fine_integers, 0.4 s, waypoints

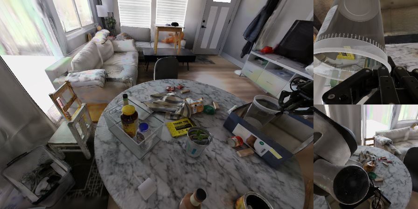R 393 -259 196, 33 55 -77, -90 42 -9, 6. Camera 431 387 515, 59 -52 -62, -63 -78 5
39328,-25897,19617,-13699,20769,3840,637

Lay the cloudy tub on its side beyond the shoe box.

38884,-25751,27799,-13692,20784,4182,0
